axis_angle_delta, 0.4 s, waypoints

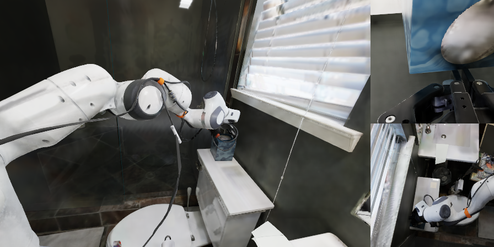R 635 -676 168, 32 -58 -75, 94 28 18, 8. Camera -182 -355 558, 93 -2 -38, 1 -100 8

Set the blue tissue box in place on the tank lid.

position: -0.2 2.4 -0.4; rotation: -0.21 0.61 0.76 0.6; gripper: 0.9
